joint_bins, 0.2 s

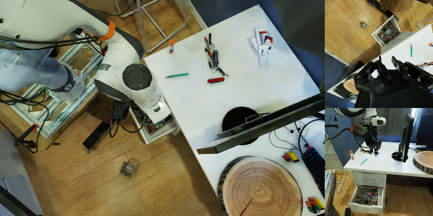R joints 9 -10 11 -155 3 151 -9, 407 151 238, 11 3 -99, -47 88 -2, 42. Camera 526 42 1038, -13 16 -98, 78 63 0

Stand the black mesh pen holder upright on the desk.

130 140 128 123 130 143 116 122
